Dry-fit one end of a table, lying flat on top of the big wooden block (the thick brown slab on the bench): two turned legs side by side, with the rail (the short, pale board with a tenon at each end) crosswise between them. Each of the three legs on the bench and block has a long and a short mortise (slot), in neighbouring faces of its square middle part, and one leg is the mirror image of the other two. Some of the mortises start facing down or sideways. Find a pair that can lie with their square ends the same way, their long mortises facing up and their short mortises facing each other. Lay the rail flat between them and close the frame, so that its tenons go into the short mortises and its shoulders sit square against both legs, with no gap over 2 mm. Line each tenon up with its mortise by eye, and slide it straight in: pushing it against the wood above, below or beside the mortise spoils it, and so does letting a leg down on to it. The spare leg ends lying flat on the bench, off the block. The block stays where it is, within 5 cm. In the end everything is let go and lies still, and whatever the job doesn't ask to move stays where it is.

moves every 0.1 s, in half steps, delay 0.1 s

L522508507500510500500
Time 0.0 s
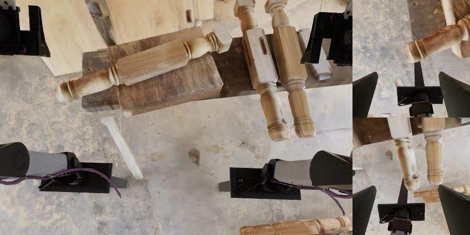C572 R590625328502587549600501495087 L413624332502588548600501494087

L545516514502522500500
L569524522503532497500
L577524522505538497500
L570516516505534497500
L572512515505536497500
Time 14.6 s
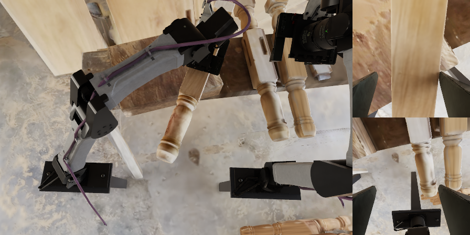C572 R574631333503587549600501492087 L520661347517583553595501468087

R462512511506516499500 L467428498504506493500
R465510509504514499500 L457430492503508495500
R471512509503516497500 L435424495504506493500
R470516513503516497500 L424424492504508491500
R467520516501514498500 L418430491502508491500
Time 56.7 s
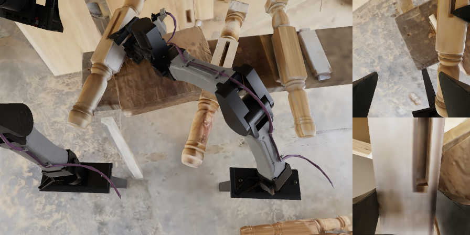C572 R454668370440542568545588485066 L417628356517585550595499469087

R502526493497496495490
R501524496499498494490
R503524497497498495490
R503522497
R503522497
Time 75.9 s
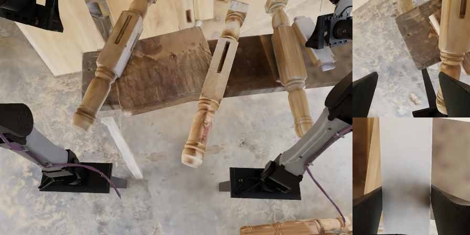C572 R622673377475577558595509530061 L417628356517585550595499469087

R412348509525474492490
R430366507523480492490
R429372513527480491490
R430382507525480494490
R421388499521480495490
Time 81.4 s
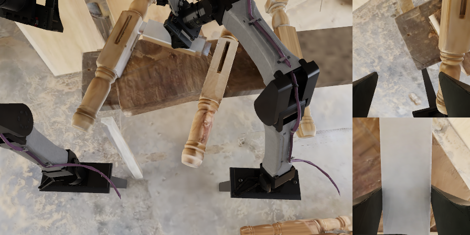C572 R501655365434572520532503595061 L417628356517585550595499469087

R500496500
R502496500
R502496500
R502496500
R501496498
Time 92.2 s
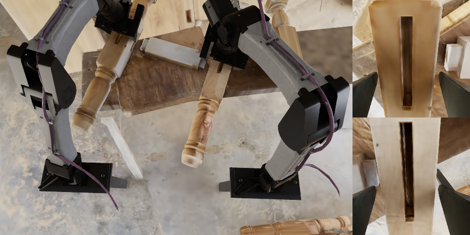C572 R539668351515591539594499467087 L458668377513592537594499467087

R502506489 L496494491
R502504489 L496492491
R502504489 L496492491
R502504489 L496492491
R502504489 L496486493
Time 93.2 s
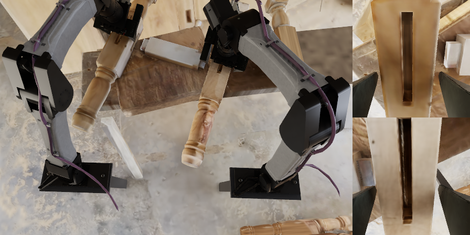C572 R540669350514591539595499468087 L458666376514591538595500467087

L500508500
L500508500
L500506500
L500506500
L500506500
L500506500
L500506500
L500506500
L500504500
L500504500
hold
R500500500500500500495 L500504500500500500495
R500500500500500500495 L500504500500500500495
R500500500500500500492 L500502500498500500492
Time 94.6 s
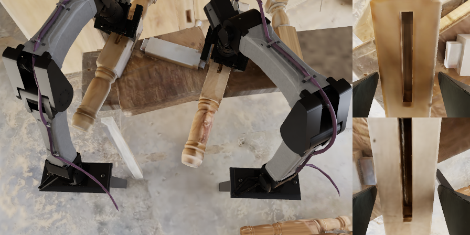C572 R540668350514591539595499468086 L458667376514591538595500467085

R500500500500500500492 L500500500500500500492
R500500500500500500492 L500498502500500500492
R500500500500500500492 L500498502500500500492
R500500500500500500492 L500498502500500500492
R500500500500500500492 L500498502500500500492
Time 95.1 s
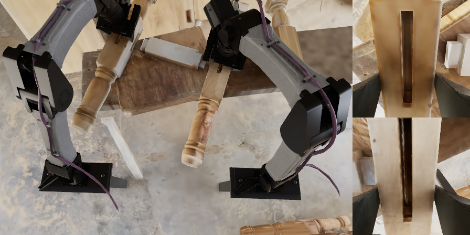C572 R540668350514591539595499468070 L458667376513592538595500467069

R500500500500500500492 L500498502500500500492
R500500500500500500492 L500498502500500500495
R500500500500500500495 L500498502500500500495
R500500500500500500495 L500498502500500500506
R495500497500498500506 L506498499
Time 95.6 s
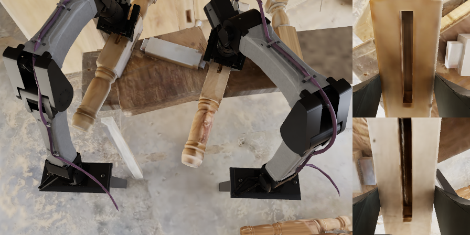C572 R540669350514591539595499468067 L458667376513592538595500467067

R488500495 L509498496500498500500
R486500493500496500500 L513498493
R482500492 L518498489500496500500
R476500494 L526498488
R470500497 L534498486
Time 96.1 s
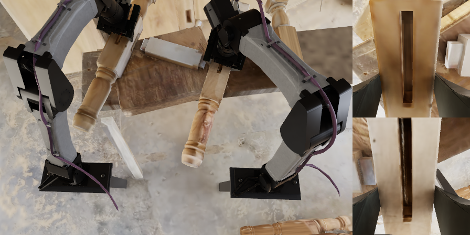C572 R540668350514591539595499468067 L458667376512592538595501468067

R465500498 L539498484
R459500500 L545500483
R453502503 L551500481500502492500
R450502506 L556500478498504490500
R449502508 L560500477498504490500
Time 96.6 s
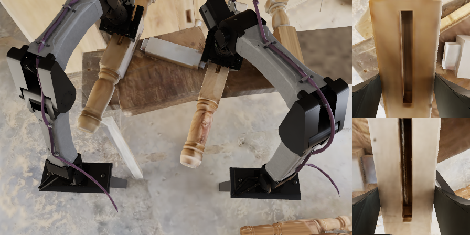C572 R538668350516590540595497469067 L459667375507592539595505471067

R447502511499498506500 L558500478498504490500
R447502511499498506500 L557500480498502490500
R448502513499500506500 L555500480498502490500
R453504511500500508500 L546500485498502492500
R459504508500500508500 L536500487498502492500
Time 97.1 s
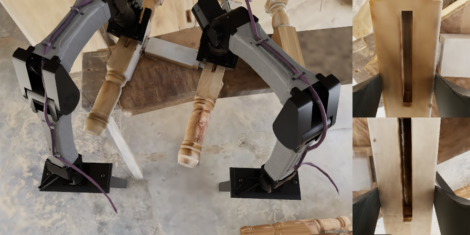C572 R535668351517590539595495470067 L465667373508592539595504470068

R463504507500500508521 L529500491498502492520
R463504507500500508521 L527500491500502492519
R465502509500500508513 L523500494500502492513
R478502512 L514500497499500494500
R484502510 L508500498
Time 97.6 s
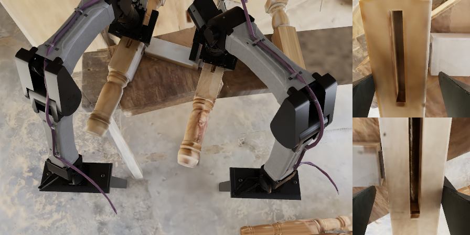C572 R532668350514591539596497471088 L469667372510592539595503469086

R485502508 L508500498
R487502505 L508500498
R490500502503502512500 L506498499497500486500
R494496499507500519500 L504496499495500479500
R501496494510500533500 L502494500490500466500
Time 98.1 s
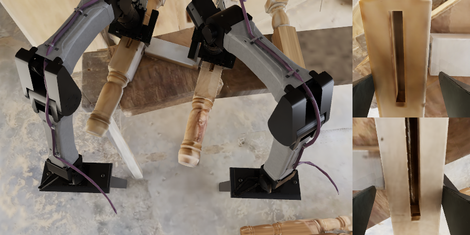C572 R530669353513591540595500470088 L469667372512592539595500470087

R512492481508500539500 L499494496486502458500
R516484473507498546500 L498492492484504452500
R516484471505496546500 L496490491484504452500
R515488470505494546500 L495486489484504452500
R515490468505494544500 L493482489484504452500
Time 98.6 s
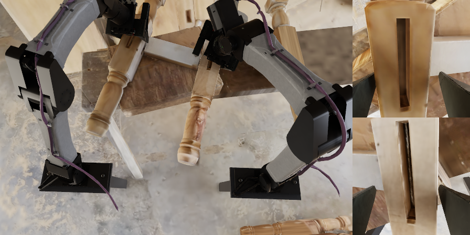C572 R530667354490586550591528470088 L469667374535588531592473472087

R515492468504494542500 L493482489484502452500
R515494468504494540500 L494484491487502454500
R510496467502494533500 L498490490489502462500
R506500468500494527500 L501494487489504470500
R501504471497496515500 L507498486491504482500
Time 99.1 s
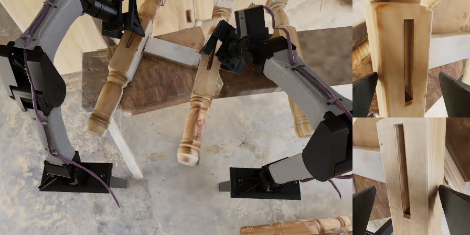C572 R531665354469577556581552474088 L467665375557578526582449476087

R496506474496496509500 L513504485493504489500
R496508476495496505500 L513508485494502493500
R490510478495496505500 L519510483494504493500
R485512479495496505500 L522512480495504495500
R485512479497496505500 L521510478495504495500
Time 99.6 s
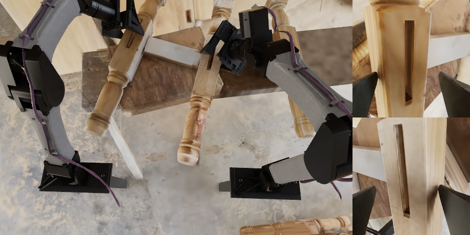C572 R532665354466574557578557474088 L468664375561575526579443477087

R487512479497496503500 L521508476495504495500
R488512476495494503500 L519504477495506497500
R490514476495494503500 L519502475495506497500
R488512476495494503500 L519500475495506497500
R490512476495494503500 L519500475495506497500
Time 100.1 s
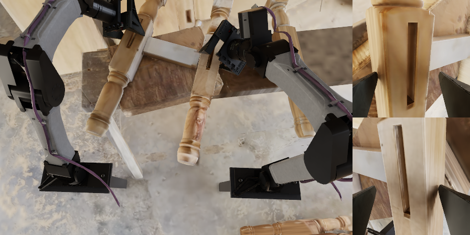C572 R531665355466574558578557474088 L468665375561575526579443477087

R490512478495494503500 L519498477495506497500
R490512476495494503500 L517496477495506495500
R490512476495494503500 L518496479495506495500
R490512476495494503500 L518496479495506495500
R490512476495494503500 L517496486497506495500
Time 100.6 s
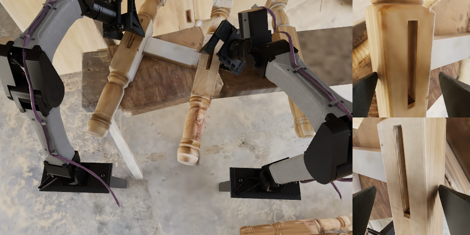C572 R531665355466574558578557474088 L468666375561575526579444477087

R490512476495494503500 L517496486497504495500
R490512476495494503500 L515494486497504495500
R490512476495494503500 L515494486497504495500
R490512476495494503500 L516494488497504495500
R490510478495494503500 L516494490497504495500
R492504483497494503500 L516494490497504495500
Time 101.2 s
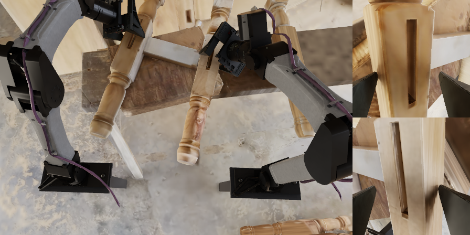C572 R531666354465574557578557473088 L468666374561575526579444477087

R493498487 L514494490497504495500
R494496491 L514494490497504495500
R494496493 L514494490497504495500
R495496495 L515494492499504494500
R495496495 L515494492499504494500
R495496495 L514494490497504495500
R495496495 L514494490497504495500
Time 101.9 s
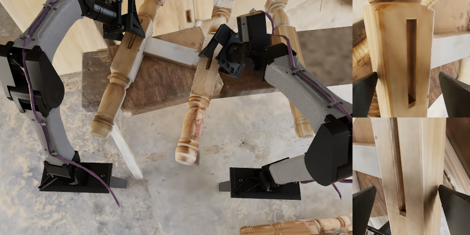C572 R530667352464575556578557474088 L468666374561575526579444477087

R498496499 L515494492499504494500
R500496500 L515494492499504494500
R500496502 L515494492497504495500
L514494490497504495500
R500496502 L515494492499504494500
R500496502 L515494492499504494500
R500496502 L515494492497504495500
L514494490497504495500
L515494492499504494500
L515494492499504494500
R502498500 L509496494497504495500
R505500495 L505496495497504495500
R515496492 L500496500499504494500
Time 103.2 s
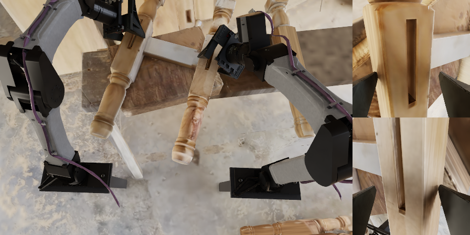C572 R530667352463575555578557474088 L468666374561575526579444477087

R526492489 L497498503499504494500
R535484493501504494500 L487494507497502495500
R545478499501506487500 L476490510497502495500
R550464512504512472500 L467478518500500498500
R552444528509514461500 L458470531506498501500
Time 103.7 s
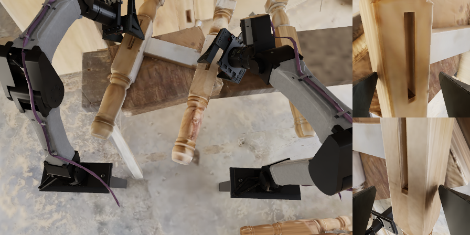C572 R529664345456575550576560476088 L468666372561576522579443476088

R552422545516516449500 L458448539518496514500
R555420548520516439500 L457430543525494527500
R552446553519518434500 L457416550535492541500
R549474556516520430500 L455416552541492550500
R553500555512522441500 L447454554534490545500
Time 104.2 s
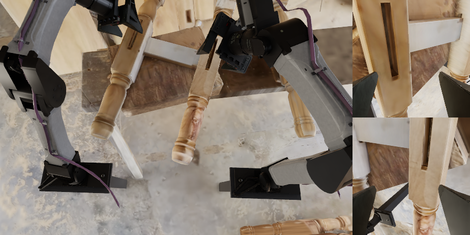C572 R527646343468582548586546478088 L469651369558578522581448472087

R545512557514522441500 L445488553533486552500
R536514553513522437500 L447514544533482558500
R521514553514520433500 L460518530536482563500
R522512556515522435500 L460508520536482563500
R537508559517524444500 L445488526536480553500
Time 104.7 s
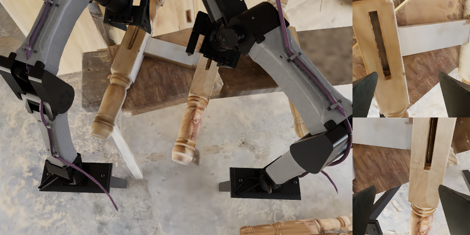C572 R522647343488587547595524479088 L475649367542586531588471463087

R541504560520524448500 L439476536536476547500
R544500555519522452500 L435478538535476543500
R540500554520520454500 L439482538533476541500
R539504552518520456500 L443480535530478538500
R543504551519518460500 L440478539528478532500
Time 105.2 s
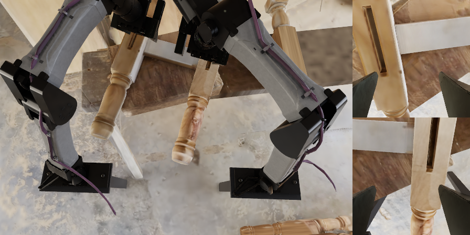C572 R518647345503588548597509477088 L478650364526588540591491460087

R541502550519516460500 L440474539530478530500
R540500548517516461500 L442472539530478530500
R537500549517516459500 L445472536530480530500
R539504550518516463500 L444470538527480526500
R543504551519514469500 L436470542524480521500
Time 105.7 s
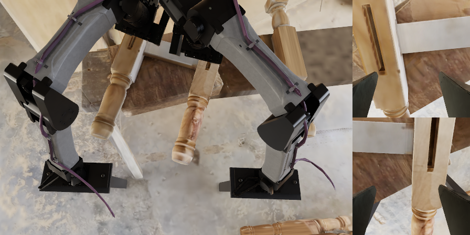C572 R516648345511587548597501475088 L480650362517588545592502460087

R549500548520514471500 L433470547523480517500
R550498545518512471500 L435470545521480518500
R550498545518512471500 L435470545520480516500
R548498546518512473500 L437470544520480516500
R547498542516512473500 L444470540520482514500
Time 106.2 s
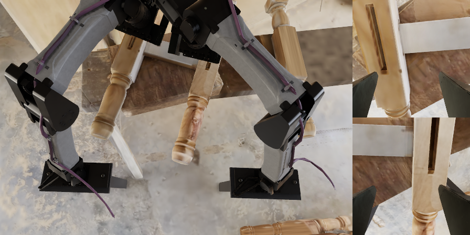C572 R516648346513586549597499475088 L479650362515587547592505461087

R541496533515508476500 L453472534517486512500
R536492528514508480500 L467478525513490509500
R532490521513506485500 L481484517510494508500
R525490517509504487500 L490490511505498505500
R517494510506502490500 L495494505
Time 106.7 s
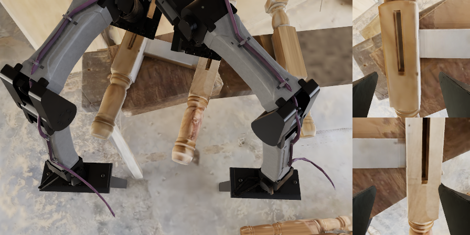C572 R520649349521583552596493472088 L473647367507584554594513468087

R510496506505502495500
R503498503
L500506500
L502506500
R498502499 L501506498
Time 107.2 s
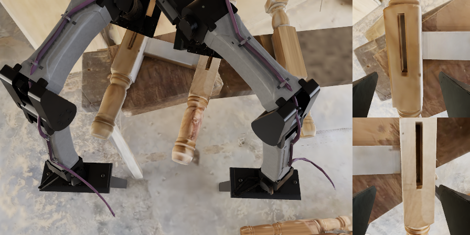C572 R522648351526580554595490470088 L473646367506583555594514469087

R498502499 L501506498
R498502499 L501508498
L501508498
R498502499 L502506500
R498502499 L502506500
L502506500
R497502497 L502506500
R499502496 L502506500
R497502497 L502506500
L502506500
L502504500
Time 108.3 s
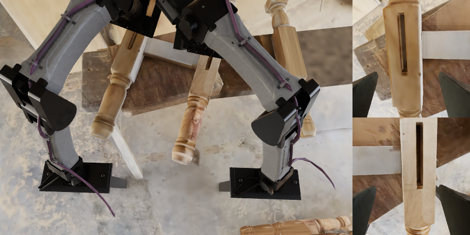C572 R522648351526580554595490470088 L472646367506583555594514469087

L502504500
L500506500
L500504500
L500504500
L500504500
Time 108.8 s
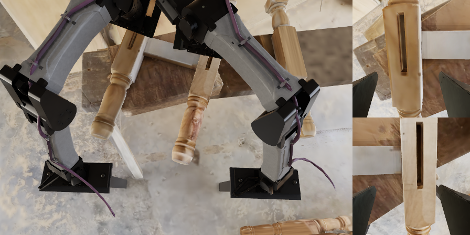C572 R522648351526580554595490470088 L473646367506583555594514469087

L500504500
L500504500
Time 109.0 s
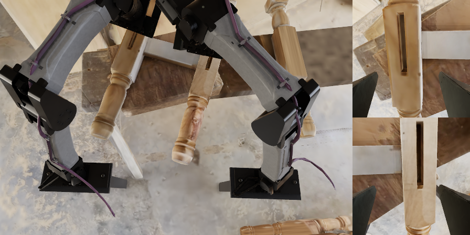C572 R522648351525580554595490470088 L473646367506583555594514469087

done
